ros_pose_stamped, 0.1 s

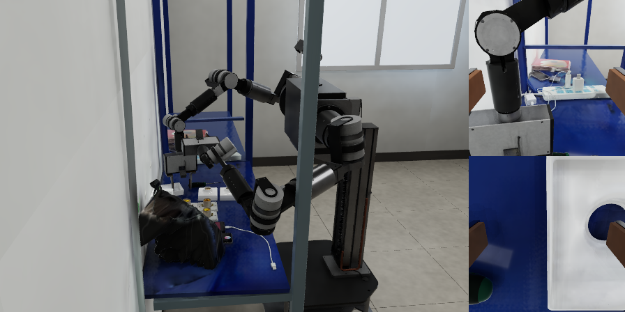R 569 -54 34, 0 0 -100, 97 24 0, 74. L 496 65 311, 10 -100 0, -100 -10 0, 74. Camera 526 1773 847, -10 -93 -34, -99 11 0
right_pose: {position: {x: 0.5690, y: -0.0536, z: 0.0342}, orientation: {x: 0.615, y: 0.788, z: -0.001, w: 0.001}}
right_gripper: {position: 0.0736}
left_pose: {position: {x: 0.4955, y: 0.0653, z: 0.3111}, orientation: {x: 0.524, y: -0.473, z: 0.524, w: 0.476}}
left_gripper: {position: 0.0738}

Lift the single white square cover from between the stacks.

right_pose: {position: {x: 0.5690, y: -0.0536, z: 0.0342}, orientation: {x: 0.615, y: 0.789, z: 0.000, w: 0.001}}
right_gripper: {position: 0.0337}
left_gripper: {position: 0.0736}
